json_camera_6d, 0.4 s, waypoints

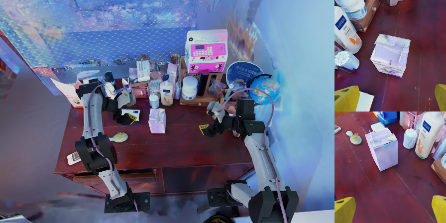R 169 37 834, -74 -8 66, 49 -74 45, 80. L -156 -4 868, 75 19 63, 22 83 -51, 80. Camera 974, -1 -51 -86
{"right": {"position": [0.169, 0.037, 0.834], "rotation": [-0.455, -0.662, -0.596, 0.489, -0.745, 0.454], "gripper": 0.080}, "left": {"position": [-0.156, -0.004, 0.868], "rotation": [0.621, -0.520, -0.586, 0.219, 0.833, -0.507], "gripper": 0.080}}

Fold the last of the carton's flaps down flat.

{"done": true}
